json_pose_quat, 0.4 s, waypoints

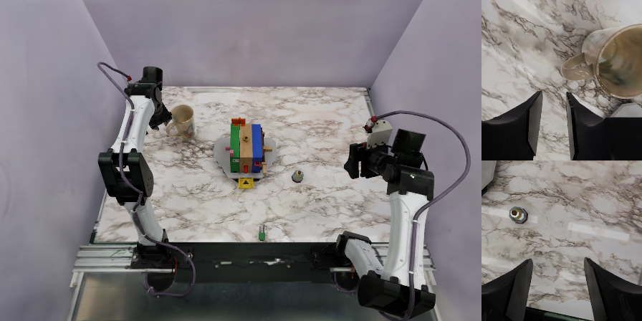R 234 -316 241, 73 17 -67, 23 -97 1, 60. L 434 330 175, 41 25 -87, 59 -81 4, 26. Camera -162 46 951, 50 -1 -87, -1 -100 1
{"right": {"position": [0.234, -0.316, 0.241], "rotation": [0.044, -0.907, -0.107, -0.405], "gripper": 0.060}, "left": {"position": [0.434, 0.330, 0.175], "rotation": [0.057, -0.919, -0.305, -0.243], "gripper": 0.026}}

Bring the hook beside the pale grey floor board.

{"left": {"position": [0.497, 0.415, 0.088], "rotation": [0.068, -0.923, -0.269, -0.266], "gripper": 0.027}}
